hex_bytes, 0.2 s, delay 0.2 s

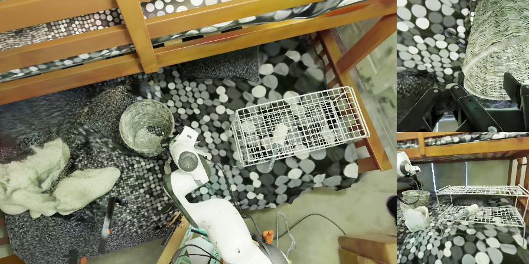R -110 1157 278, -22 86 46, -95 -9 -28, 55. Camera 1506, 0 97 25, 100 0 0

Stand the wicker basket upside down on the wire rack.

7EA7E78CD7F97D68145FE
